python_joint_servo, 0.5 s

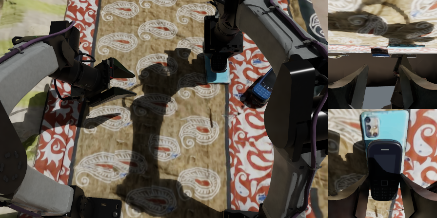R joints 15 127 107 -51 4 11, 461 -110 56, 34 1 -94, 7 -100 1, 48. L joints 6 101 64 -51 36 -95, 327 136 85, 10 -58 -81, 98 18 0, 52. Camera 57 -2 646, 35 6 -94, 8 -100 -4
right.servo_j([0.268, 2.211, 1.866, -0.889, 0.078, 0.187])
right.gripper.move(0.048)
left.servo_j([0.105, 1.763, 1.125, -0.883, 0.627, -1.662])
left.gripper.move(0.052)

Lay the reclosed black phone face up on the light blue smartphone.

right.servo_j([0.265, 2.242, 1.840, -0.846, 0.077, 0.165])
right.gripper.move(0.037)
